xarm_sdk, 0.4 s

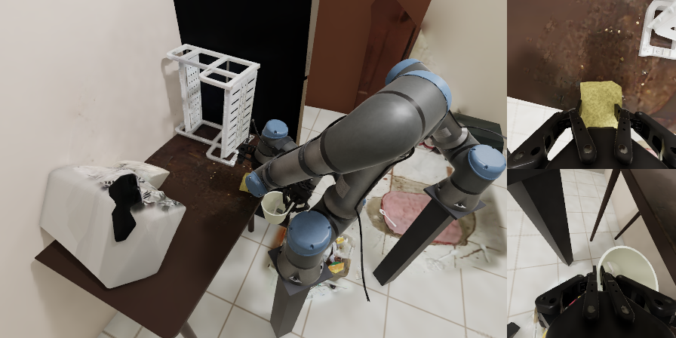R 241 272 -68, -15 56 -81, 83 51 21, 9. L 349 382 53, 15 20 -97, 80 -60 0, 61. Camera -300 661 905, 62 -27 -73, -39 -92 1
right.set_servo_cartesian([240.6, 272.4, -67.8, 165.8, -33.1, 129.4])
right.set_gripper_position(88)
left.set_servo_cartesian([348.8, 382.3, 52.9, -179.9, -14.5, 52.9])
left.set_gripper_position(596)

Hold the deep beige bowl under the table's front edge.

right.set_servo_cartesian([226.7, 252.5, -60.3, 165.2, -33.0, 129.7])
right.set_gripper_position(0)
left.set_servo_cartesian([359.9, 405.8, 48.7, -180.1, -13.4, 52.7])
left.set_gripper_position(211)
